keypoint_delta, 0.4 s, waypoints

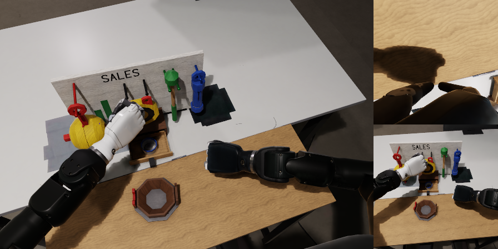R 86 801 340, -6 97 25, -100 -5 -3, 5, tips -30 93 168, -32 126 174, -32 98 117, -52 101 114, -69 103 109. L -156 656 438, -20 26 94, 96 -12 24, 25, tips -7 88 173, -7 135 184, 6 98 122, 25 101 123, 44 103 122. Camera 862, 0 87 50, 100 0 0

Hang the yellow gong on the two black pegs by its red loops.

R505510479485482550496484544t500503499i500498499 L500500500476504495525498507t500500500
